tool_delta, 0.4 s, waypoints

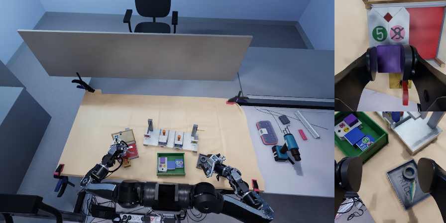R 235 1089 376, -60 52 60, 71 0 70, 75. L -293 1176 469, -11 92 37, 96 1 27, 31. Camera 1255, 1 83 55, 100 -1 0

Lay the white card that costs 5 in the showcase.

R500500500500500500501 L496501507500498500489
